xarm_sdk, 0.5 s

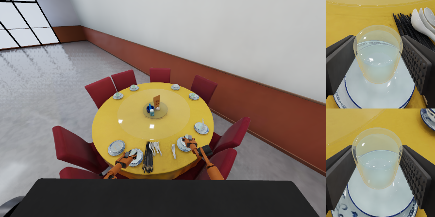R 593 -229 126, 76 -4 -65, -5 -100 0, 45. L 445 254 125, 74 -17 -65, -23 -97 0, 47. Base. Camera 54 3 1007, 73 0 -68, 1 -100 1
right.set_servo_cartesian([592.7, -228.6, 126.1, 179.8, -49.6, -2.6])
right.set_gripper_position(527)
left.set_servo_cartesian([444.5, 253.8, 124.8, 179.8, -49.3, -12.9])
left.set_gripper_position(549)
base.move(0.0, 0.0, 0.0)

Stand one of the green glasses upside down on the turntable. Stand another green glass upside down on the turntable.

right.set_servo_cartesian([603.3, -211.1, 128.5, 179.8, -49.7, -0.7])
right.set_gripper_position(404)
left.set_servo_cartesian([470.1, 247.2, 126.6, 179.8, -49.5, -13.0])
left.set_gripper_position(451)
base.move(-0.2, 0.1, 0.0)
